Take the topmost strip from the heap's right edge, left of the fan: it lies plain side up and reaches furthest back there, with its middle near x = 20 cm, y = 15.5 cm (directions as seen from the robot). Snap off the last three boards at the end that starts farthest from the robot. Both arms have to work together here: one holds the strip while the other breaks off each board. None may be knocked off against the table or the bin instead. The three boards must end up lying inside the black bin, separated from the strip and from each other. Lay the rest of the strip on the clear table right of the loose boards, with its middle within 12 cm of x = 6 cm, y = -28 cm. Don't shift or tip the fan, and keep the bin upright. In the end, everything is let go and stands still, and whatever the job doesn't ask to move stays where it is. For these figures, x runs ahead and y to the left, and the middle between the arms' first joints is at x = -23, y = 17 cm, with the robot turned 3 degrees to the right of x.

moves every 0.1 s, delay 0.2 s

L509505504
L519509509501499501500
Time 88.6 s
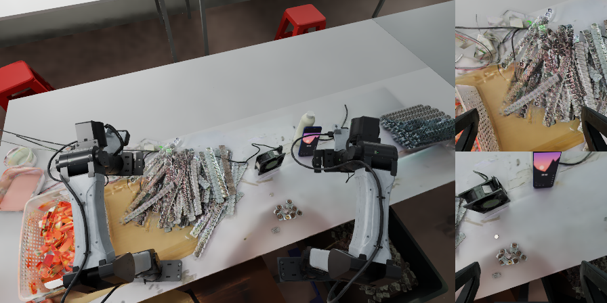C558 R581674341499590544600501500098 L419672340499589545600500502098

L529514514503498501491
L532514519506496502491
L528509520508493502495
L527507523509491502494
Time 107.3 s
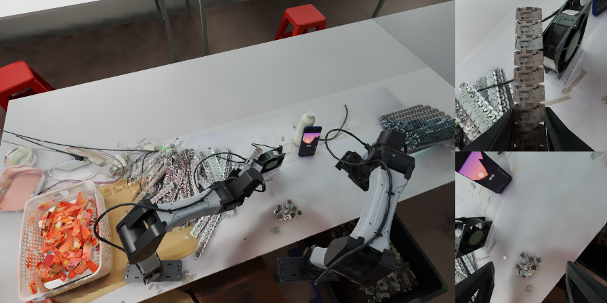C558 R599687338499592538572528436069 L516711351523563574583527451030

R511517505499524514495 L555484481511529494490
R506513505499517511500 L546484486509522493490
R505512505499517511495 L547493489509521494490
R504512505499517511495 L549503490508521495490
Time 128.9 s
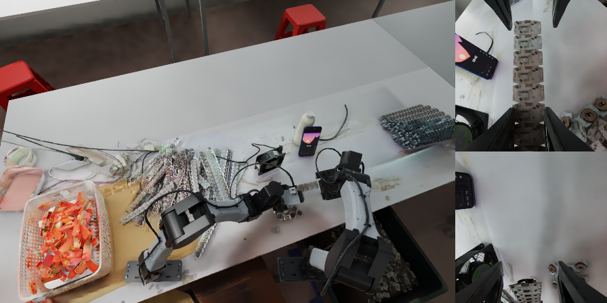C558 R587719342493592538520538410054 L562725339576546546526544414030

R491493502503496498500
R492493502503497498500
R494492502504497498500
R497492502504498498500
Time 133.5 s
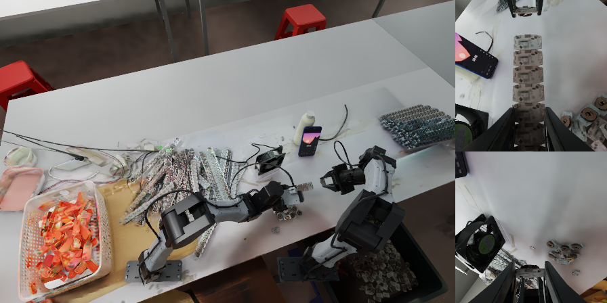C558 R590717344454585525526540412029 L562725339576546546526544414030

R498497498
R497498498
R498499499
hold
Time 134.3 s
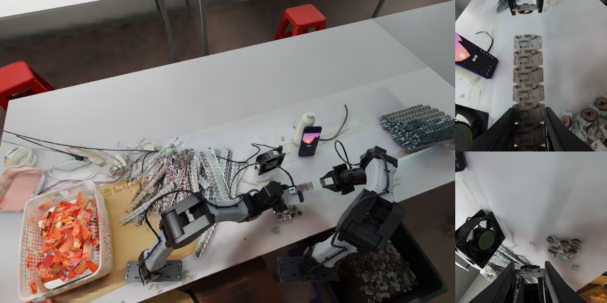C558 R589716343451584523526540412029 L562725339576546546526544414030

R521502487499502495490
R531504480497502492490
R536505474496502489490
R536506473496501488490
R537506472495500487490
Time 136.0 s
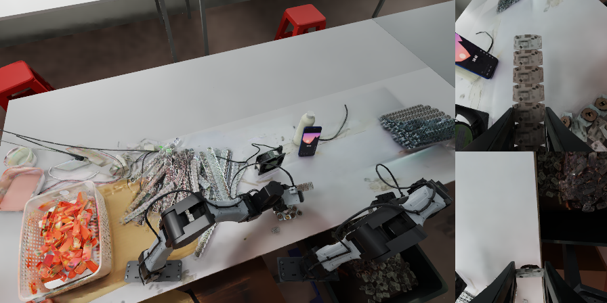C558 R631721314485597518523521405029 L562725339576546546526544414030

R546512475494501483490
R547514475494501483490
R546518475494502483490
R544522475494502483490
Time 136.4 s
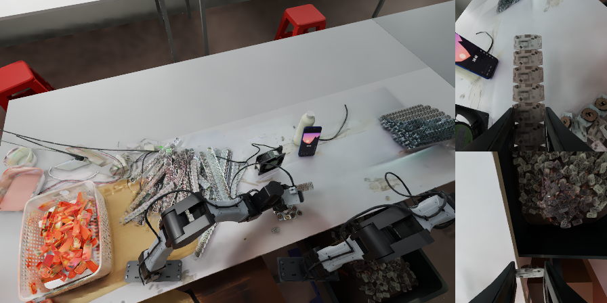C558 R643724306497599513523514404029 L562725339576546546526544414030

R542526474493503484490
R540529476493502485490
R541530477494502486490
R539531478495502486490
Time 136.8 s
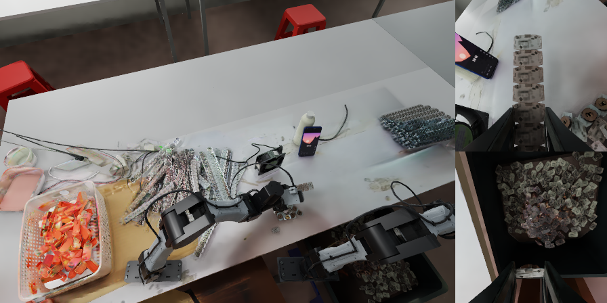C558 R654730299510599510521507403029 L562725339576546546526544414030

R537534479496501489490
R535536481497500491490
R534537482497500493490
R531538484497500494490
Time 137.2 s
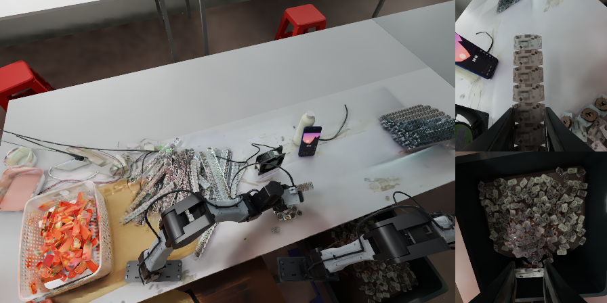C558 R663741292517598506520503402029 L562725339576546546526544414030

R530537486498500494490
R531535488498499493490
R530535490499500492490
R529536491499500492490
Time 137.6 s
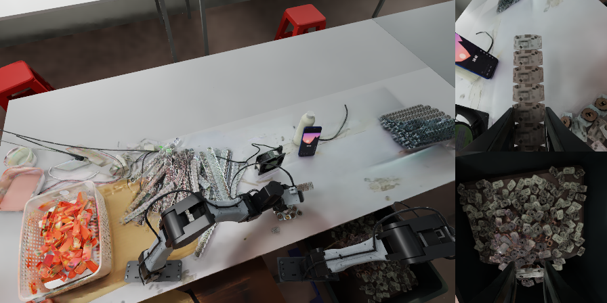C558 R669755287515599505519502402029 L562725339576546546526544414030

R526537491499500492490
R525539493499500492490
R524539493499500493490
R524539494499500493490
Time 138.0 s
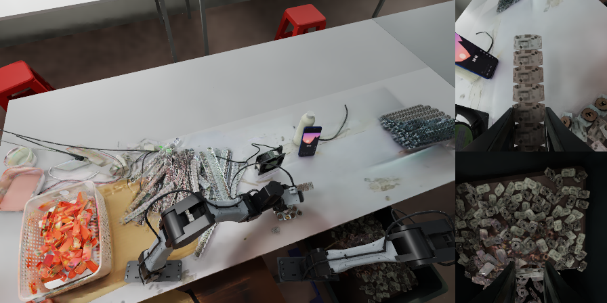C558 R673768284516599505520501402029 L562725339576546546526544414030

R524539494499500493490
R522540494499500493490
R521540494499500493490
R519538494500500494490
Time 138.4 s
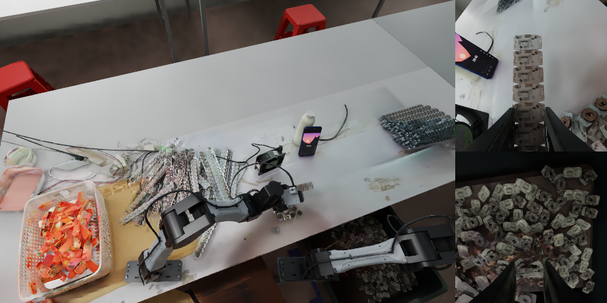C558 R677783282517598504520501402029 L562725339576546546526544414030

R518534495500500494490
R517528495500500494490
R516522496499500494490
R513517497499500495490
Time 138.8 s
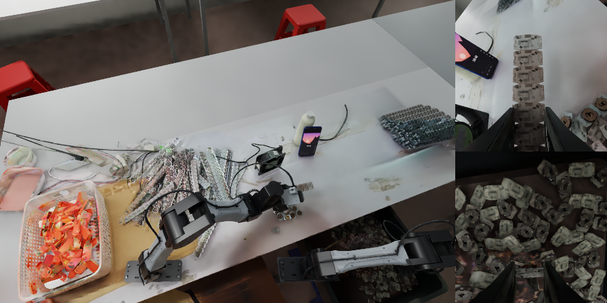C558 R679796280518598505520501402029 L562725339576546546526544414030

R512514498499501495490
R510512497499501496490
R508512497499501496490
R507511496499501497490
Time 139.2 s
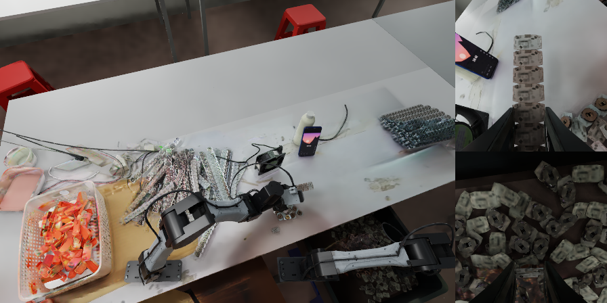C558 R682802280519598505521501402029 L562725339576546546526544414030

R506511497499501497490
R506511497499501497490
R506510497499501497490
R505507497499501497526
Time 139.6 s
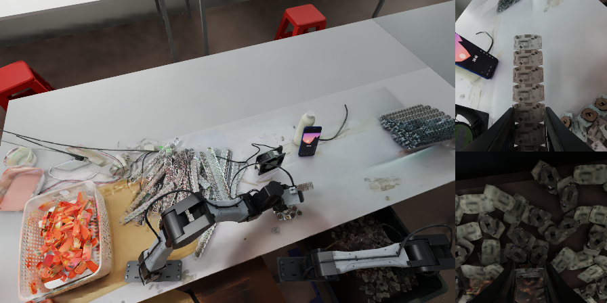C558 R683805279520598505520501402029 L562725339576546546526544414030

R505504497499501497526
R505502498499501497522
R505502498499500497500
R505502498499500497500
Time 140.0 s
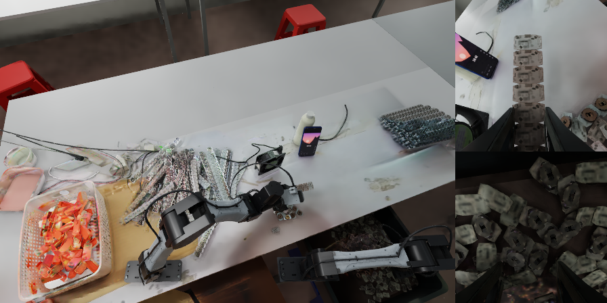C558 R683806279520598505520501402053 L562725339576546546526544414030

R504503498499501497500
R503503498
R501502498
R499502498
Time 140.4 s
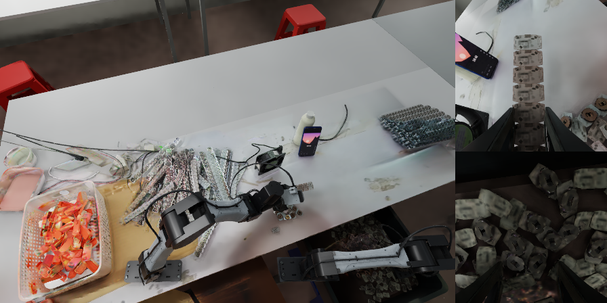C558 R684806279521598505521500402053 L562725339576546546526544414030

R498501499
R497501499
R496502499
R496501500
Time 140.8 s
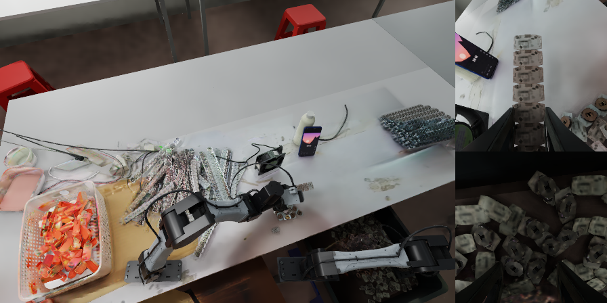C558 R685806279523597505521500402053 L562725339576546546526544414030

R496501500
R497501500
hold
hold
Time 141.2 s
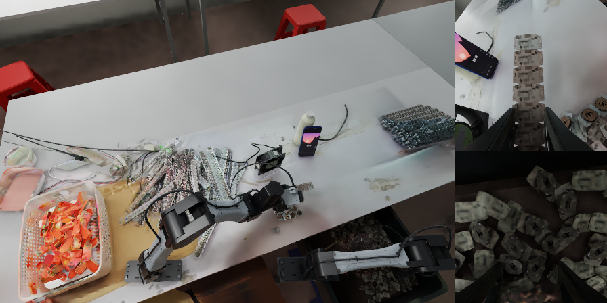C558 R684807279523597504520499402053 L562725339576546546526544414030

hold
R498489502
R496478503501499501500
R493458506
R499435508502499499500
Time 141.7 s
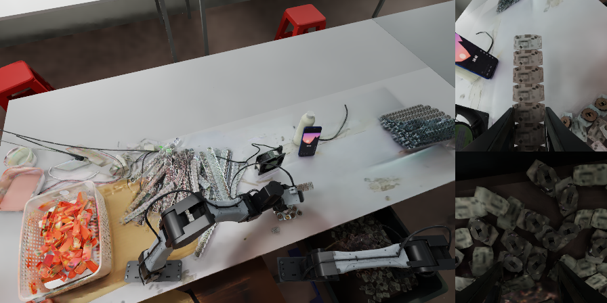C558 R682808279521598504520500402053 L562725339576546546526544414030

R505418510503499497500
R506414512503499496500
R497420514504498499500
R486427515504498502500
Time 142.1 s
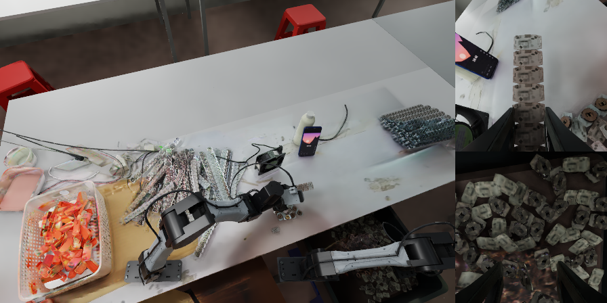C558 R679792279520598504519500402053 L562725339576546546526544414030

R480431516504498504500
R478430517504498504500
R476430519504498504500
R473430521505497504500
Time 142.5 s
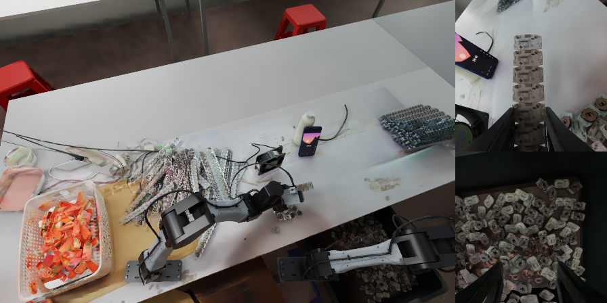C558 R678771281521598506519502402053 L562725339576546546526544414030

R466434523505497505500
R461437525505498505500
R455442528505498506500
R452445530505499506500
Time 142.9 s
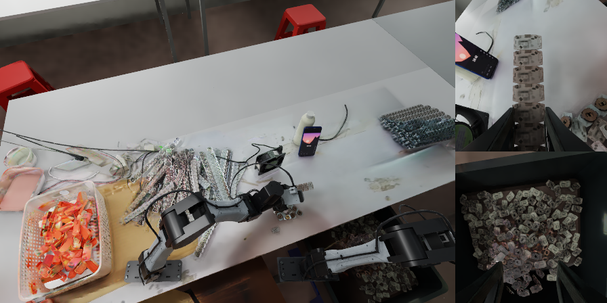C558 R672751286520598509521505402053 L562725339576546546526544414030

R448450532507500506500
R445455533509501507500
R447463531509501507500
R451470530509501506500
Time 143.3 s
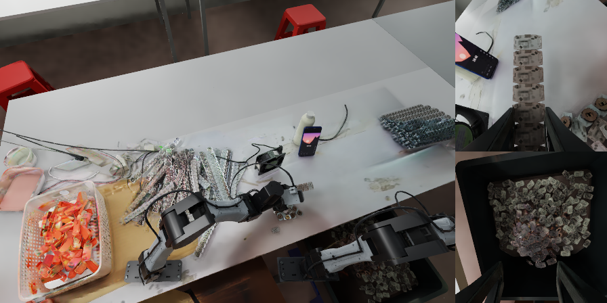C558 R660735295516598514522510403053 L562725339576546546526544414030

R456475527508501506500
R457479527508502505500
R458480528508502504500
R458481527507502504500
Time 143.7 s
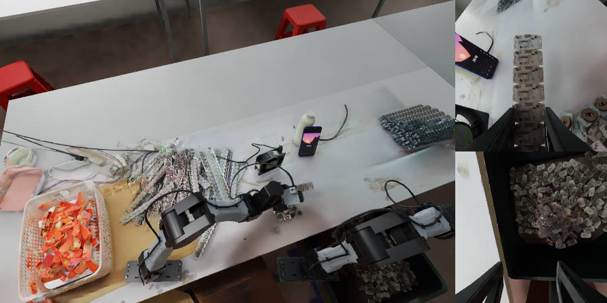C558 R647727304512597520521517404053 L562725339576546546526544414030

R458482528507502503500
R459484527507502503500
R459486526507502503500
R460487526508502503500
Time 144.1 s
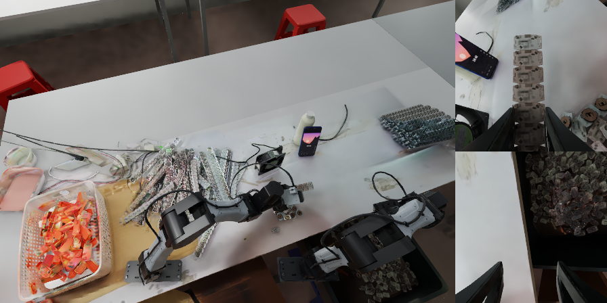C558 R635724312509597525520523405053 L562725339576546546526544414030

R460487527508503503500
R462487527508503503500
R463486528508503502500
R464486528508503502500
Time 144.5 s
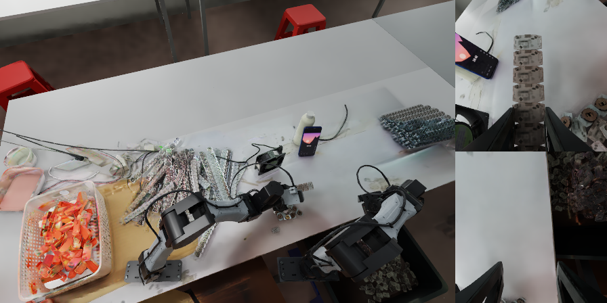C558 R622722320505596529519527406053 L562725339576546546526544414030

R465486527508503502500
R465486528509503502500
R465486528509504501500
R466486528509504501500
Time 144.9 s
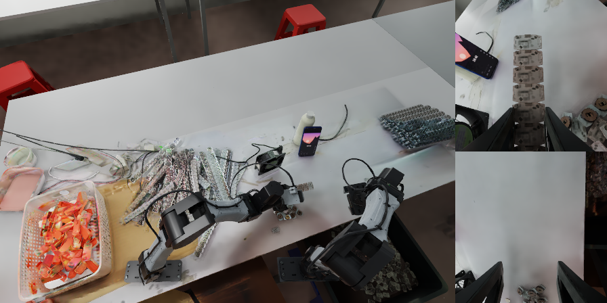C558 R610720329502594533518532407053 L562725339576546546526544414030

R466487527509504501500
R467488526509505501500
R473489521508504500500
R477491516506502500500
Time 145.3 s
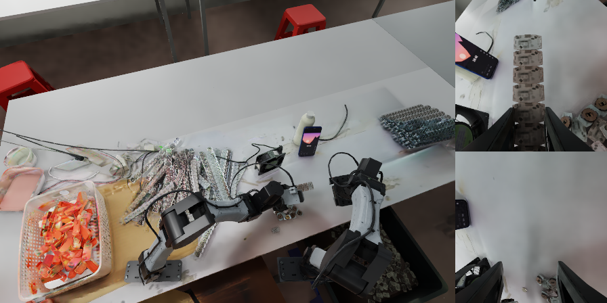C558 R597719337499592538516538409053 L562725339576546546526544414030

R480492512505500499500
R485493508504499499500
R485495505503497499500
R487496503503496498500
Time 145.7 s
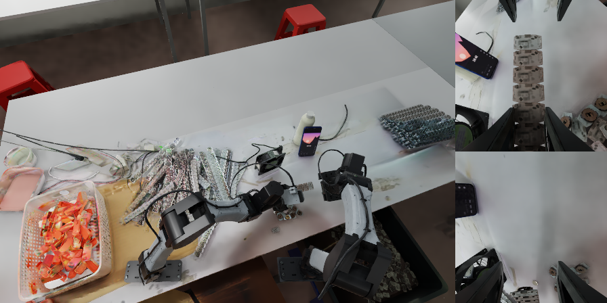C558 R588719341497592540516540410053 L562725339576546546526544414030

R486497502502495498500
R489496501503495498500
R491495502503496498500
R492495501503496498500
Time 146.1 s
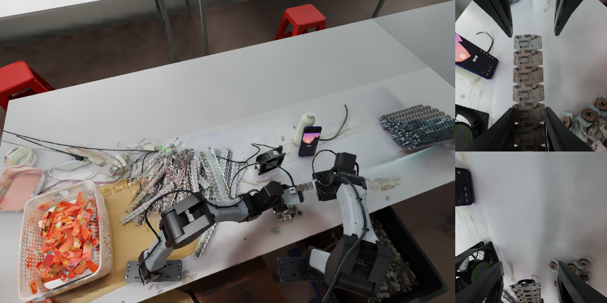C558 R584720342494592539519539410053 L562725339576546546526544414030

R491495502503496498500
R491495501503496498500
R491495501503496498500
R493494502503497498500
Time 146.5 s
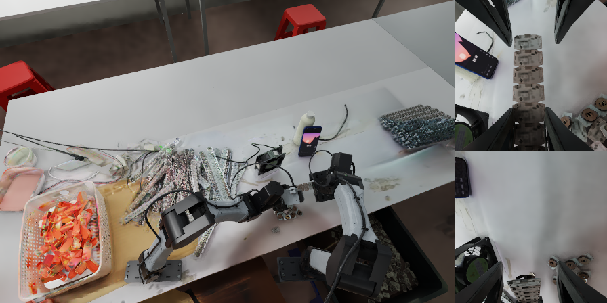C558 R581721341493592537522538410053 L562725339576546546526544414030

R496493502504498498500
R498493502504498498500
R499492502504499498500
R499492503504499498500
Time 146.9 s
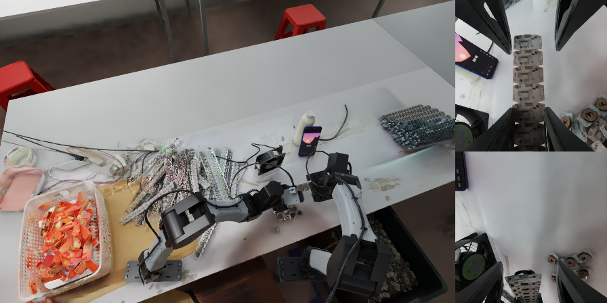C558 R579722341492593536523537410053 L562725339576546546526544414030

R500492503504499498500
R500492503504498498500
R500492502504499498500
R500495502503499499500
